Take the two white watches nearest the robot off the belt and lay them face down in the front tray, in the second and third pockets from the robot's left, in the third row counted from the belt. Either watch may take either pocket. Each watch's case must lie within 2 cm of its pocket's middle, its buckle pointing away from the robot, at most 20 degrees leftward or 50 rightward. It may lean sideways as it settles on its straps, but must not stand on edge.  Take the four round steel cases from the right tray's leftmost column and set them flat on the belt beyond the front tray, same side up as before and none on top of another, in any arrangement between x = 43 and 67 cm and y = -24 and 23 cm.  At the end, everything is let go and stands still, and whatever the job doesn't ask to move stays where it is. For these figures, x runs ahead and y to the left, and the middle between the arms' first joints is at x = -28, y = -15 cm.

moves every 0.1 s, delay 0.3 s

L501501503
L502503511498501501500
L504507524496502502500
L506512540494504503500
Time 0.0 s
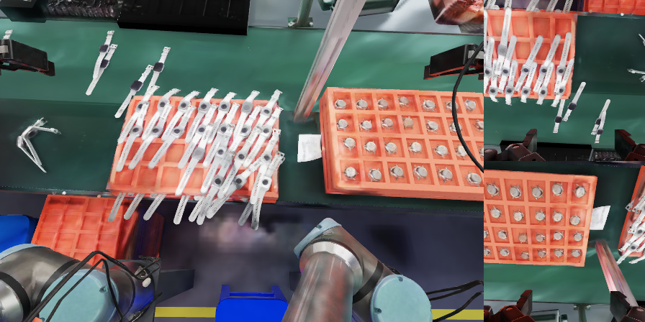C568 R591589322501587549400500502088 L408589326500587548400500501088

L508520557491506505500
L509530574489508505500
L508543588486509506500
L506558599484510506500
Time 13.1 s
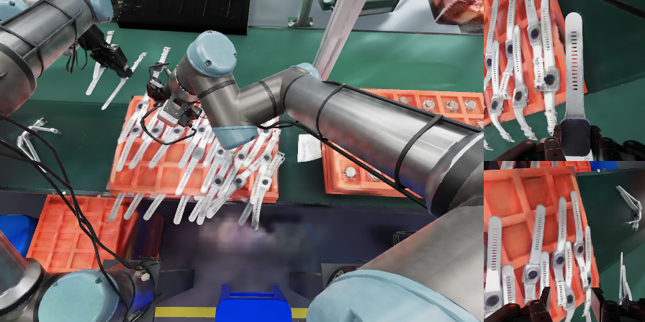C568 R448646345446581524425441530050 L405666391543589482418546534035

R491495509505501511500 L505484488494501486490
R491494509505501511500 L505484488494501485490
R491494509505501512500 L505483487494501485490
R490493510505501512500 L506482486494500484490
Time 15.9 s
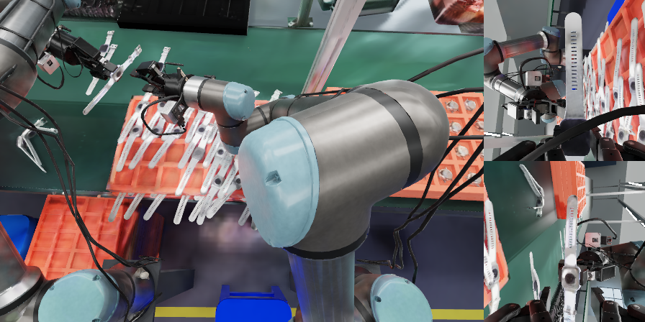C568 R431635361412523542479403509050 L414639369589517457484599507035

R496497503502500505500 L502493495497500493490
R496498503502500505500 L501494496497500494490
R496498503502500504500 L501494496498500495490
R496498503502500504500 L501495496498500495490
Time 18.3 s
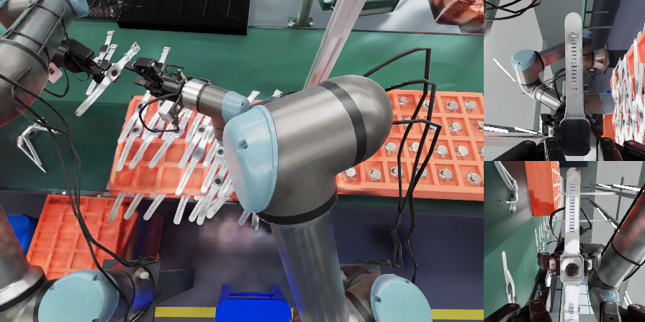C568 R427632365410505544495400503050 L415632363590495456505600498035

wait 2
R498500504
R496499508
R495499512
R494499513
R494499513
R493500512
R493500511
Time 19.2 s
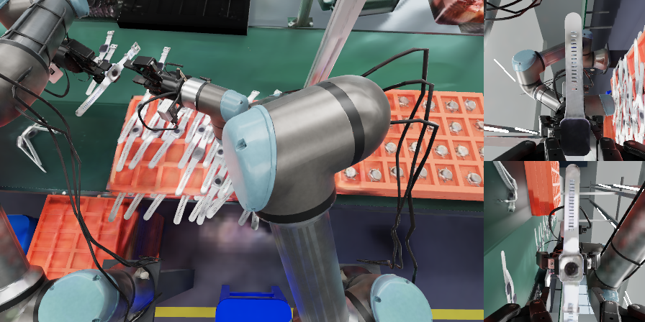C568 R426632367410505544496400503050 L416632363590494456505600498035

R493500510
R494500509
R494500508
R496500506
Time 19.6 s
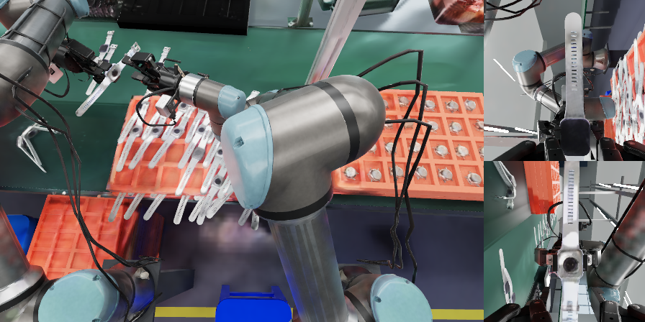C568 R424632370410505544496400503050 L416632363590495456505600498035

R496500505
R496500504
R495500504
R495501504
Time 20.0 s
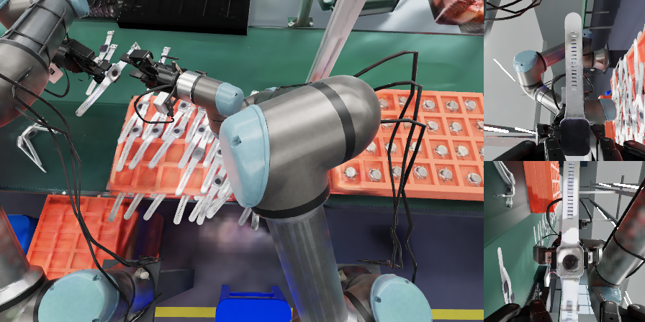C568 R423631371410505544496400503050 L416632363590495456505600498035

R495501504
R496501503
R496501503
R496500503
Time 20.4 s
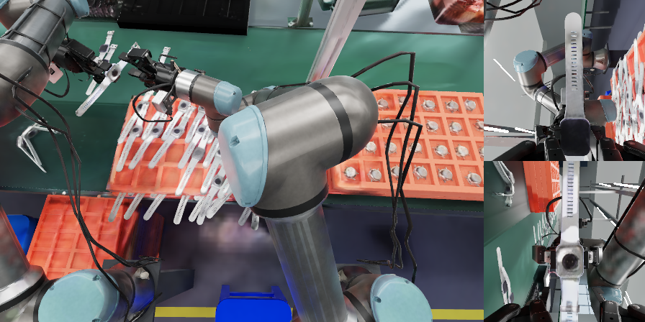C568 R422631372410505544495400503050 L416632363590495456505600498035

R496500503
R497500503
R497500502
R497501502
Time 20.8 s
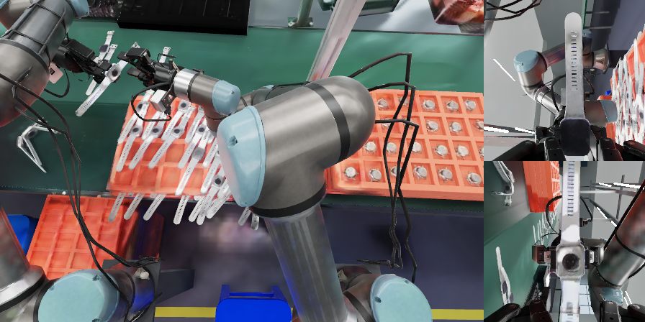C568 R421631373410505544495400503050 L416632363590495456505600498035

R497501502
R497501502
R497501502500500500460
R497500502500500500460
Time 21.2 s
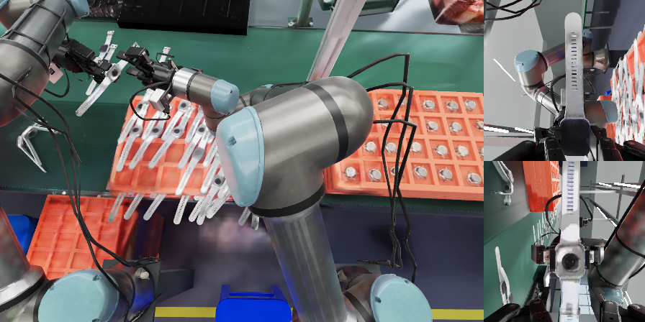C568 R420631373410505544495400503050 L416632363590495456505600498035

R498500502500500500460
R498500501
R499500501500500500461
R499501501500500500476
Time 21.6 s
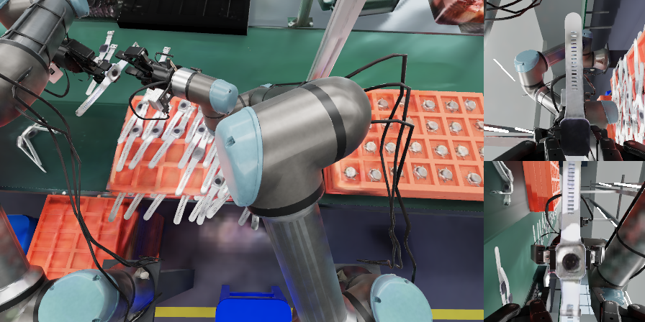C568 R420632374410505544496400502039 L416632363590495456505600498035

R500500500500500500479
R500500500500500500479
R500500500500500500479
hold
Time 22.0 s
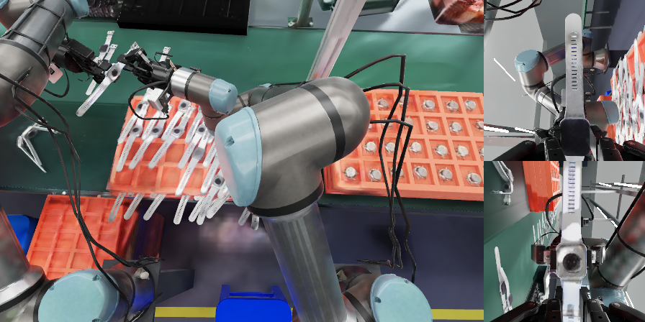C568 R419632374410505544496400502021 L415632363590494456505600498035

L500500501500500500518
L500500501500500500518
L500500501500500500518
L500500500500500500518
L500501500499500500513
hold
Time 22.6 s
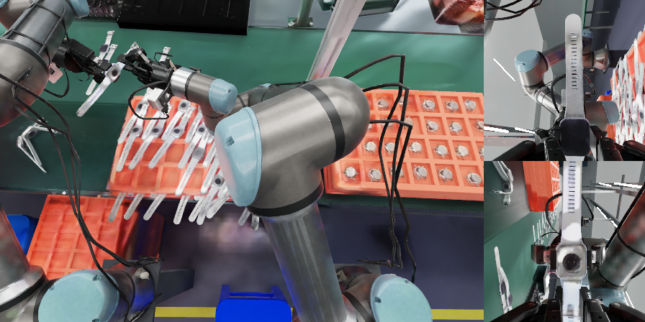C568 R419632374410505544496400502021 L415632364590495456505600498040

R504501497499500497490 L497503505501500504500
R508502495498500495490 L493505509503499507500
R512503492497500493490 L490507514505498511500
R515502491497501492490 L487508516506498513500
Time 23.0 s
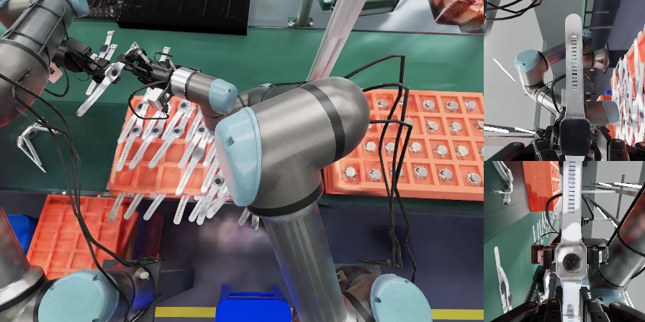C568 R419632374410505544495400503021 L415632364590495456505600497053

R513501492497501494490 L489505513505498510500
R512503492496500492490 L492506515506498511500
R511505491496500491490 L494507516506498511500
R511507490495500489490 L495509518506498512500
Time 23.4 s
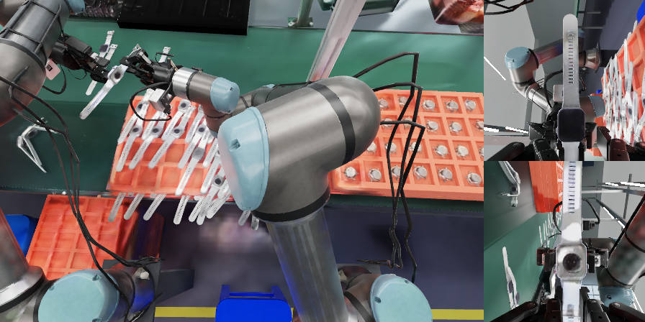C568 R422633372411511544490401505021 L413635367590504457496600501053

R512509489494500487490 L496510520506498513500
R510508491495500489490 L497508517505498511500
R510508490495500489490 L497509517505498511500
R510509490495500488490 L498509518505498512500
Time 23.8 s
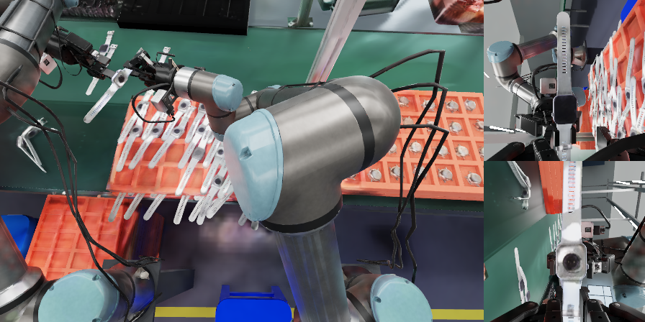C568 R424634370412520543482402509021 L412637371590514459487599505053

R511509489494501488490 L498510519506498512500
R511510488494501487490 L498511520506498513500
R509508490495500489490 L498509517505498511500
R509508489495500489490 L498509517505498512500
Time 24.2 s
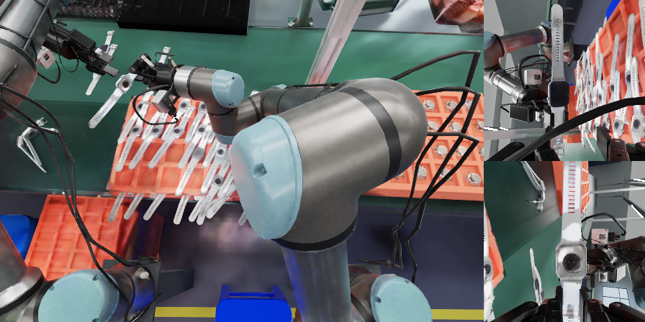C568 R427637368414530542473405514021 L411639375589524461478597509053

R510509489495500488490 L498509518505498512500
R510509488494500487490 L497510519506498513500
R511510488494500487490 L497511520506498514500
R509508490495500489490 L498509517505498511500
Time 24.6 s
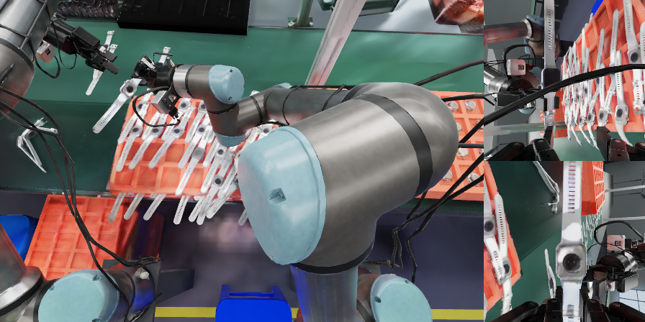C568 R429639365418541540464409518021 L411642380587534464468594513053

R509508489495500489490 L498509517505498511500
R510509489494500488490 L498509518505498512500
R510509488494500488490 L497510519505498513500
R511510487494500487490 L497511520505498514500
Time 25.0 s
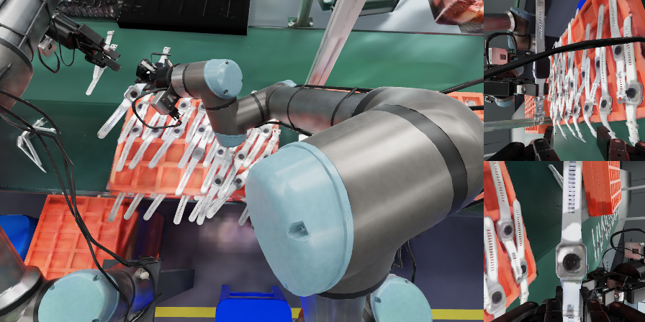C568 R431642362423551538455414523021 L410645384583545467458589516053

R509508489495500489490 L497509517505498511500
R510508489495500489490 L497509517505498512500
R510509489494500488490 L497509518505498512500
R510509489494500487490 L497510519505498513500
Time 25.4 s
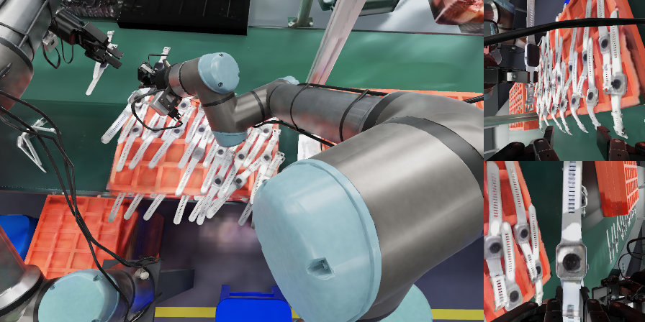C568 R434644360428560535446420527021 L410648389578554470449584519053

R511509488494500487490 L497511520505497514500
R509507490495500489490 L498509517504498511500
R509507490495500489490 L498509517504498512500
R510507489495500489490 L498509518504498512500
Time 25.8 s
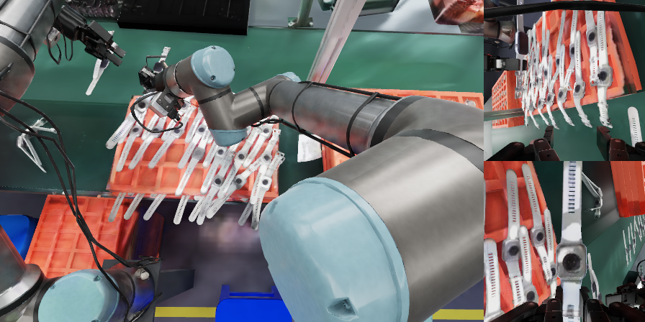C568 R436647357435569532439427531021 L409650393573563473441578521053

R510508489494500488490 L497510519505498513500
R511508488494500487490 L497511521505498514500
R509507490495500489490 L497509517504498511500
R509507490495500489490 L497509518504498512500
